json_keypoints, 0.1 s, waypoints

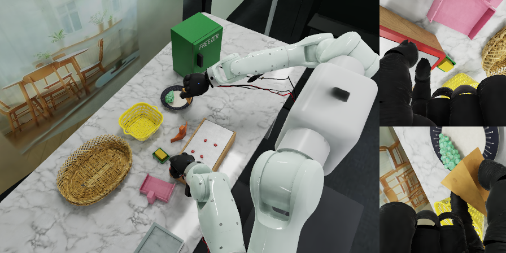R 497 -159 111, 23 -7 -97, -75 -65 -13, 31, tips 1 -121 200, 0 -163 191, -10 -130 105, 7 -131 92, 23 -123 99. L 299 160 105, -2 -4 -100, 97 -26 -1, 12, tips -15 134 203, -25 159 187, -21 130 100, -12 126 86, 11 123 92. Camera 24 545 1079, 32 -48 -82, -83 -55 0
{"right": {"points": [468.6, -149.9, 227.8, 516.0, -141.8, 114.9, 477.4, -175.3, 108.1], "thumb": [0.7, -120.7, 200.3], "index": [0.2, -163.3, 190.6], "middle": [-9.5, -130.2, 105.4], "ring": [6.8, -131.2, 92.5], "little": [23.3, -123.2, 99.1]}, "left": {"points": [300.8, 164.6, 224.5, 314.2, 155.6, 104.5, 283.2, 163.8, 104.7], "thumb": [-15.3, 134.0, 202.9], "index": [-25.4, 158.6, 187.3], "middle": [-20.7, 129.5, 99.8], "ring": [-11.7, 125.7, 85.6], "little": [10.8, 122.6, 91.9]}}

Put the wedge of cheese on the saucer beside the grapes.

{"right": {"points": [485.2, -158.6, 223.0, 525.8, -159.1, 109.0, 501.2, -177.7, 104.6], "thumb": [0.3, -120.4, 200.4], "index": [-0.1, -164.0, 190.9]}, "left": {"points": [300.5, 156.7, 222.9, 313.0, 144.5, 103.3, 284.2, 152.2, 103.2]}}
